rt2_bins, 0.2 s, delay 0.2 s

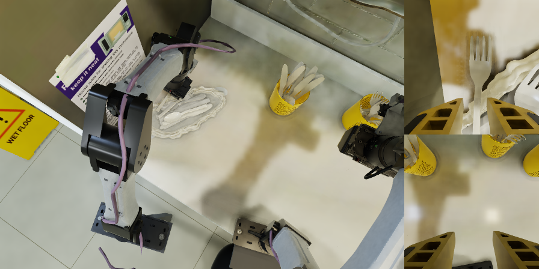R 219 -316 228, 31 -12 -94, -38 -93 -1, 38. L 405 130 40, 10 21 -97, -40 -89 -23, 23. Camera 63 12 760, 28 1 -96, 9 -100 1

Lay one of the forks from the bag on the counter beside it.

0 128 128 128 128 128 128 149 128 128 128 128 128 128 196
